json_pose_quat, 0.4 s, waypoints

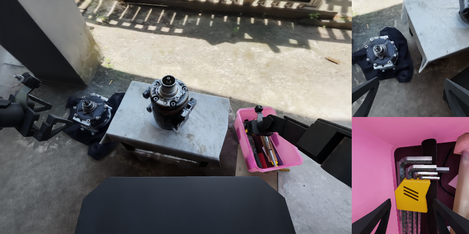R 545 -352 58, 17 19 -97, 3 -98 -18, 61. L 452 369 391, 47 -33 -82, -58 -82 0, 99. Base. Camera 220 24 783, 50 0 -87, 0 -100 0
{"right": {"position": [0.545, -0.352, 0.058], "rotation": [0.094, -0.992, -0.004, -0.088], "gripper": 0.061}, "left": {"position": [0.452, 0.369, 0.391], "rotation": [0.090, 0.908, -0.289, 0.289], "gripper": 0.099}, "base": [0.000, 0.000, 0.000]}

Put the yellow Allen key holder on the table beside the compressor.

{"right": {"position": [0.545, -0.350, 0.050], "rotation": [0.093, -0.992, -0.005, -0.088], "gripper": 0.063}, "left": {"position": [0.452, 0.369, 0.392], "rotation": [0.092, 0.904, -0.295, 0.295], "gripper": 0.100}}
